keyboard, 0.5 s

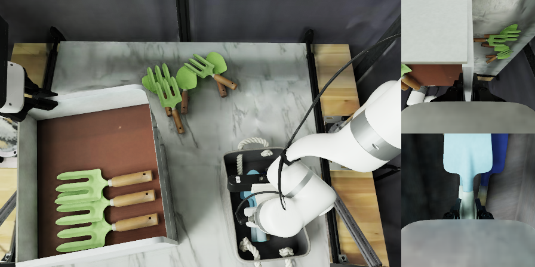R 163 950 94, -1 99 10, 100 0 9, 21. L -315 612 295, 63 77 11, -17 0 99, 11. Camera 1007, 0 94 34, 100 0 0

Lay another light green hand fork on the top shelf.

R> f1 z11 L> x11
